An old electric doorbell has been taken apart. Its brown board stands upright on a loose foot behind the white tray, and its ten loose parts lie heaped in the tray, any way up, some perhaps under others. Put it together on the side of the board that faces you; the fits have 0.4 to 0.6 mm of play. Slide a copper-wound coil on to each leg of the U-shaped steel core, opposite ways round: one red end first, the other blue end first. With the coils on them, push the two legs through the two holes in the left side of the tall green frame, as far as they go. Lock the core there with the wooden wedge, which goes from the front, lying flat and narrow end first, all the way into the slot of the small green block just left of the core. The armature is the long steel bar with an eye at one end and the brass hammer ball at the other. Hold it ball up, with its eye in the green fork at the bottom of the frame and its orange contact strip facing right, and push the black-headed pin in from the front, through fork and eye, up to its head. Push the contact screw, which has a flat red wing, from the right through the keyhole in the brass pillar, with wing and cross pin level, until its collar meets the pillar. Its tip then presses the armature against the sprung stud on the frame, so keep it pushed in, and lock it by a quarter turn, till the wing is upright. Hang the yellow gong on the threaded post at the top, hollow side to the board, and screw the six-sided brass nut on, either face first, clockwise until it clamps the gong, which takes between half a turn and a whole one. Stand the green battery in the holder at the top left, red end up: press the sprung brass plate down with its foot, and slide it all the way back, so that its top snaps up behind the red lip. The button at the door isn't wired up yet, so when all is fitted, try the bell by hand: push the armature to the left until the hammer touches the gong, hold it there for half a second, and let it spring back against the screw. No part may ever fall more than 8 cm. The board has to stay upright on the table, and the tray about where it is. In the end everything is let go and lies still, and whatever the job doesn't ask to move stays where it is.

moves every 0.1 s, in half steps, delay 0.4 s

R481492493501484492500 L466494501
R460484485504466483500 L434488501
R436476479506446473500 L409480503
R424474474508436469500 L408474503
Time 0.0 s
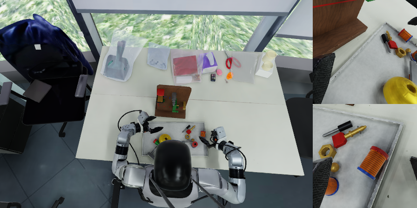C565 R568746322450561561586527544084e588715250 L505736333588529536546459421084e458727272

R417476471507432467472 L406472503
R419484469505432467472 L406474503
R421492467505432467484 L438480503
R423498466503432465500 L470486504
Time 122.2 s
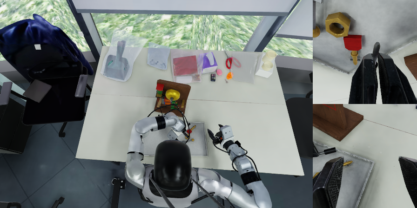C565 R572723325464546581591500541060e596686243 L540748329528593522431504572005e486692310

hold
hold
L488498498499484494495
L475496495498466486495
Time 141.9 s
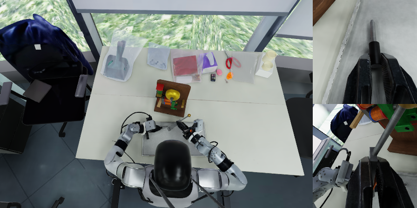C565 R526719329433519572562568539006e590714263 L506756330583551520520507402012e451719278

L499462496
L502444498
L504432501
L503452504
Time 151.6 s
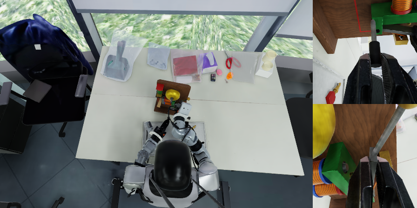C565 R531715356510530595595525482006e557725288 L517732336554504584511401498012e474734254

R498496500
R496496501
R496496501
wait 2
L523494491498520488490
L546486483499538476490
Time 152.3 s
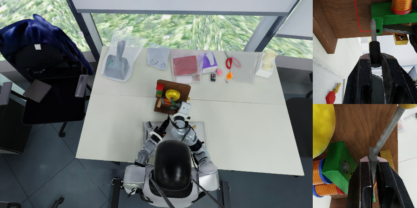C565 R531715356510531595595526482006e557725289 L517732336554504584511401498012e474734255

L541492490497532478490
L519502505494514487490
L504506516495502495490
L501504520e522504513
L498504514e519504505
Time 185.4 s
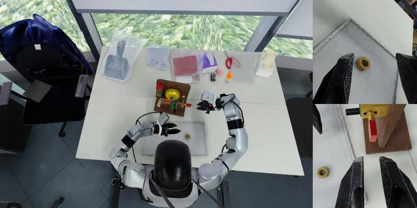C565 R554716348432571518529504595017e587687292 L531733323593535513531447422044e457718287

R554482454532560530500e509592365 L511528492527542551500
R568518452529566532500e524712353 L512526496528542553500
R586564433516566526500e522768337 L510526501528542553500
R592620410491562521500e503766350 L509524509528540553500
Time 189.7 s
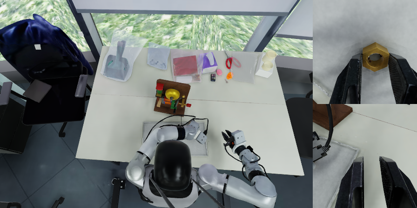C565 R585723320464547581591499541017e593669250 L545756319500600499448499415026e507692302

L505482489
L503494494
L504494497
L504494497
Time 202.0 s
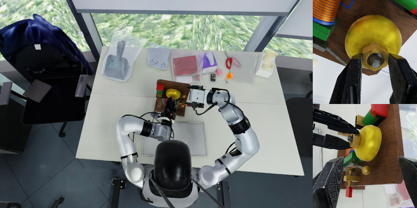C565 R532680347429560538510456589059e586668291 L519696350520498598453412508026e471675308

L494500503
L494502503
L496502503
L496500503
L494500503
L496502503
L496500503
L496500503
L498500500502494514490
L500500500504490530490
L500500500506492542490
L498500500506496544490
L500500500506498544490
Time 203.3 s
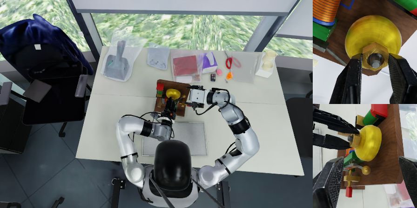C565 R532680347429560538510456589059e586668291 L519696350520498598454412508026e471675308

L500500500508498543490
L498500500508500543490
L498500500508500543490e531468490
L498500500506500546490e537464487
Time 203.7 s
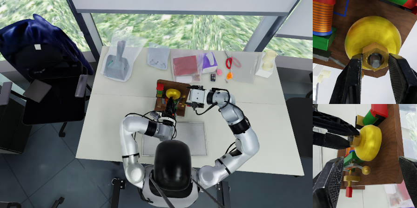C565 R532680347429560538510456589059e586668291 L519696350516499599474403504026e476671308

L498500502508498545490
L498500502508500545490
L498500502508500545490
L498500502506500546490
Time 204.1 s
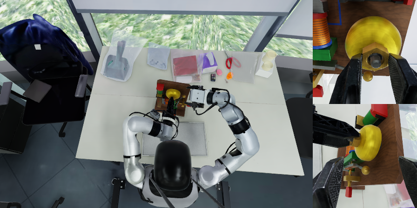C565 R532680347429560538510456589059e586668291 L519696350516499599500400499026e481668307

L498500502506498546490e542474480
L498500502508498545490e545474477
L496500503508498543490
L496500503508500543490
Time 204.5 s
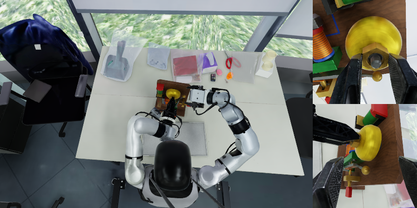C565 R532680347429560538510456589059e586668291 L519696350517499599526404495026e487664305

L496500503509500547490
L498500500507500535490e530488482
L498498500505500520490e522490485
L498500500501502510490
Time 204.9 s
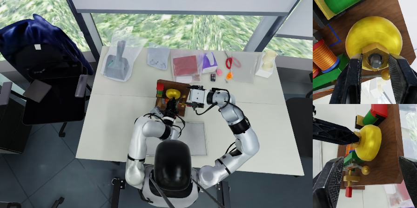C565 R532680347429560538510456589059e586668291 L519696350516500599549413492026e493660302

L498500500501502506490
L498500500501502506490
hold
hold
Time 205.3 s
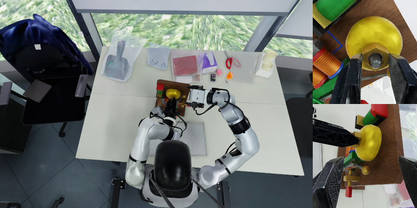C565 R532680347429560538510456589059e586668291 L519696350516500599561422490026e497659300

hold
hold
hold
hold
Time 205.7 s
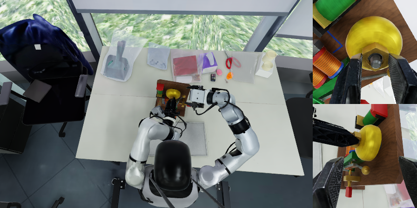C565 R532680347429560538510456589059e586668291 L519696350516500599562422490026e497659300

R513518492490506514500 L500500500501500496490
R526534484480512529500 L502500498501500492490
R534552471470516549500 L502500498501500492518
R531552463468514559500 L502500498499498492518
R527550464469514565500 L504500499499500492513e511492490
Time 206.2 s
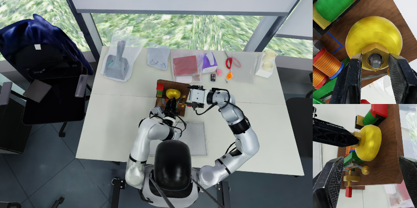C565 R532681347429559538511456589059e587669290 L519696350517500599562423489026e497659300

R520542471469516567500 L508498499499502492500e510492488
R519542477469518567500 L505500481499502492500
R520546483467520565500 L499504464497500494500
R519548489467522565500 L495502452
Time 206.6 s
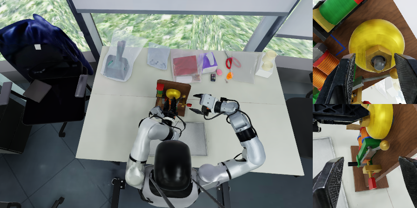C565 R541692343420547537531480593059e593674282 L518696350515499599563423490042e498659300

R519550491467522565500 L497502448e533480463
R515552494467522565500 L501526465484496488460e528484472
R516554498466524563500 L504548485469490478460
R513556504464524562500e499582490 L506574499449484467471
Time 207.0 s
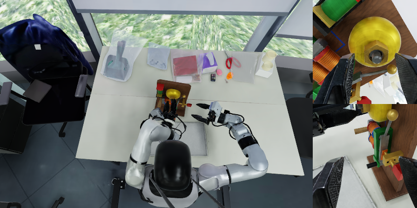C565 R545703339411522541544514589059e596679275 L518696347516499599562422489042e499657298

R509560507462524562500e491600479 L520584501442484460491
R502554516464524562500 L530588500440486458500
R496542527470524559500 L534588499440486458500
R479530539476518544500 L536586499439486456500
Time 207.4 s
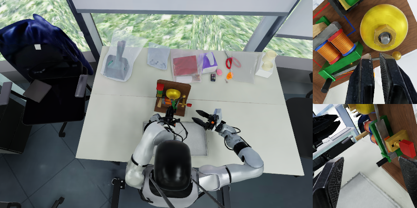C565 R546713337413497550542550576059e596689275 L518702341512511599557418502005e502656295

R468516547480512531500 L538582499439486456500
R459498550490506514500 L536566499450490463500
R454490547495502505500 L536550501461494467500
R469494527e478520515 L531522502481498478500
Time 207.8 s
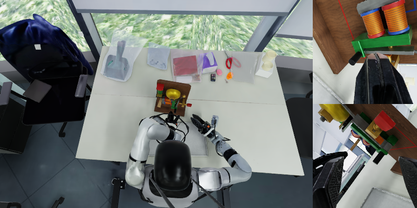C565 R545724340427479564527578556059e592707273 L519719341506546589535416541000e496660301

R485502506e488516500 L527502502494502487500
R495506495 L522492501501504492500
R497500494 L522492499501504494500
R495502493 L520492499501504494500
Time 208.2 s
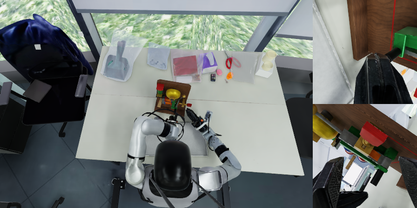C565 R538723349432475569521583551059e586715277 L521732341509569572515428568000e491665305

R493504493 L518492499501504494500
R493500493 L514494500501504496500
R495500495 L510494501
R495500497 L506496499
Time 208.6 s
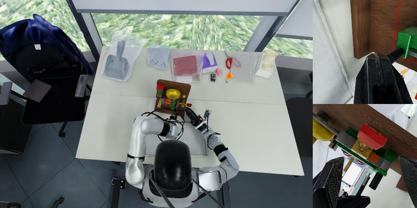C565 R538723350432476570522584550059e585716277 L522733341510570571513429569000e491666305

hold
hold
hold
hold
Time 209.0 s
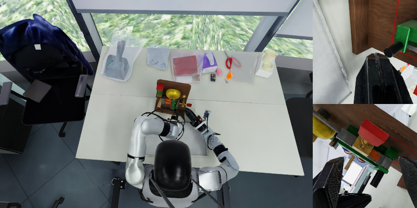C565 R537723349432476569522584550059e585716277 L524732341512570571513428568000e491666305

L501500508
L502498514498500498500
L504498518
L503500518
L501500518
L498502514
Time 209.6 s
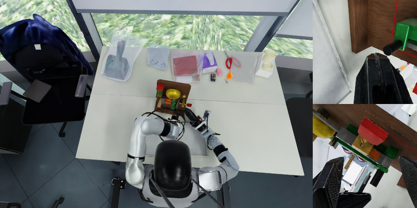C565 R537724349432476569521584550059e585716277 L525732341513570571512428569000e491665305

L496502513
L495502511
L495500511
L495498511
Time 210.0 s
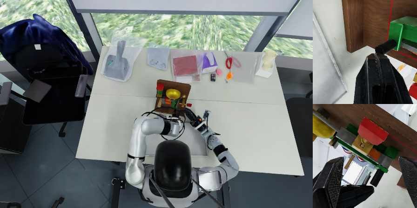C565 R537724349432476569521584550059e585716277 L526731344514570570512429569000e491665305

L495496511
L495496511
L495496511
L495496511
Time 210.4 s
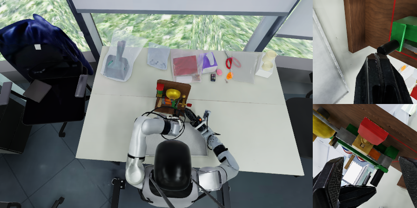C565 R537724349432476569521584550059e585716277 L526732344514571569513430570000e492666305

L495496509
L497496508
L497496508
L495494509
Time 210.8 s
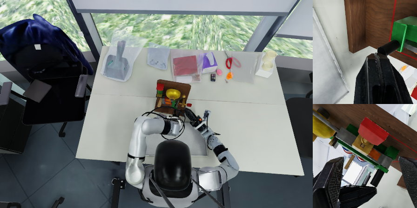C565 R537724349432476569521584550059e585716277 L526732344514572568513430571000e492666305

L495494509
L497494508
L494494503
L494494497
L494494503
L495496507
L497496510
L498496514
L498496514
L498494514
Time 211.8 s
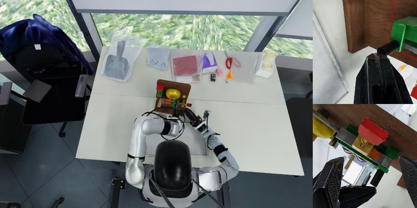C565 R537724349432476569521584550059e585716277 L526732344514571570513429569000e492666305

L498492512506498499500
L498488512508498499500
L497488510508498499500
L497488510506498499500
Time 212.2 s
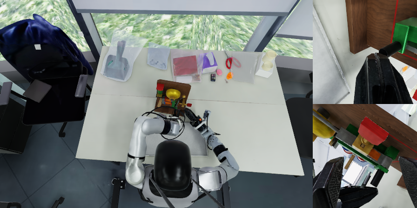C565 R537724349432476569521584550059e585716277 L526733344514572568513431571000e492666305

L497490510506498499500
L497490510506498499500
L497488510506498499500
L497488510506498499500
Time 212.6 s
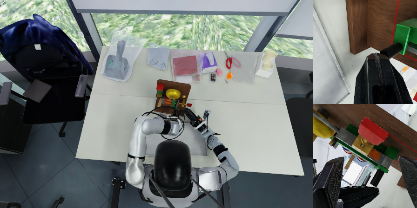C565 R537724349432476569521584550059e585716277 L526733344514572568513431571000e492666306

L497488510506498499500
L497488510506498499500
L497488510506498499500
L497488505506498499500
L496488499506498499500
L496488499506498499500
L498490502
L501490508
L502490512
L502490516
L502488514
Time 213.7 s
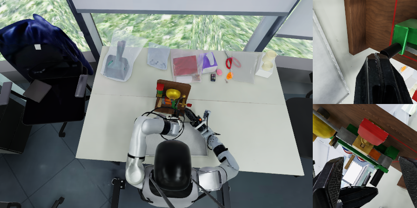C565 R537724349432476569521584550059e585716277 L525733344513571569513429570000e492666306

L502488514506500499500
L502486512508500499500
L502486512508500499500
L502486512508500499500
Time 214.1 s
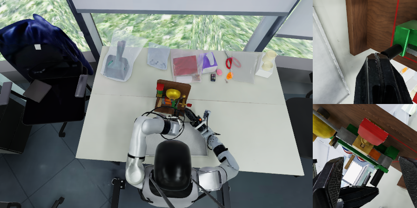C565 R537724349432476569521584550059e585716276 L525733344513572568512431571000e492666306

L502486512508500499500
L502486512508500499500
L502486512508500499500
L502486512508500499500
L502486512506500499500
L502486512508500499500
L502486512508500499500
L502486512508500499500
R501490476506510487500 L500486498508500499500
R501480451513520476500 L498486484508500499500
R499460434523530462460 L496488470
R499442437532536455460e520492425 L494492458
R499434452535538451460e510494442 L477480453495486491500
R502434469537540448474 L461464449493474481500
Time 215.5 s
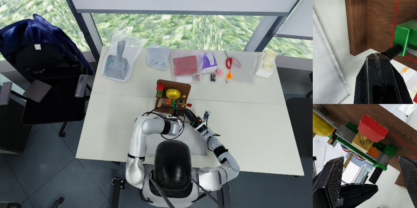C565 R537724347433480571527583549059e586716274 L525733344513571569513430570000e492666305

R500436488537540446489 L444436463496460470540
R503444495533540447500 L437428470495456466540
R503448510531540447500 L434422491497454464540
R501452520529540445500 L436426505497454464530
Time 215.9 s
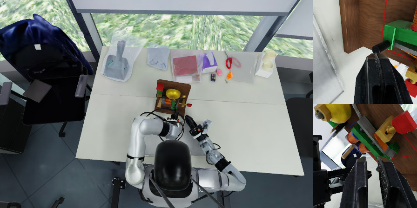C565 R538718337444486582558564550006e590715262 L522727342512565575506424564000e488663304

R502456544529540445500 L443430528497458464516
R505460562527540446500 L448432544497460466506
R507472566522536455500 L460446548496468472500
R509488561515532462500 L472460542495476478500
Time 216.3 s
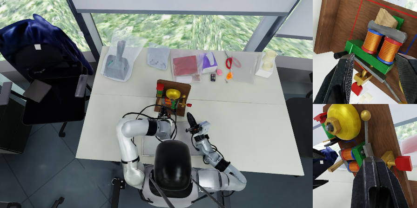C565 R538707339461484591585530542000e589714264 L510710342502559581471423557048e476655299

R509502537507520477500 L487486522492488487500
R506506517500510488500 L499498504493496493500
R505508503497504494500 L507506495496502499500
R502504502 L509508493494504499500
